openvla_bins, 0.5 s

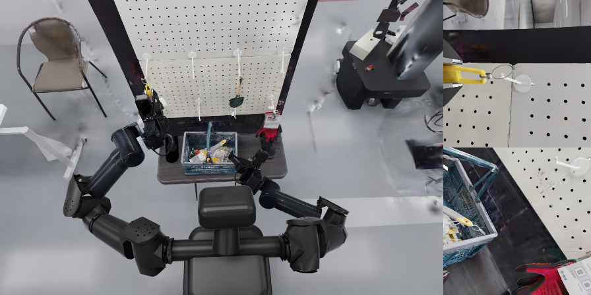R 88 35 1253, -19 -56 81, 85 33 42, 99. L -276 -206 991, -22 -82 53, 98 -21 8, 20. Camera 1400, -2 -46 -89

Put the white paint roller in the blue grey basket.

139 134 114 138 136 120 254 129 132 125 128 128 128 0
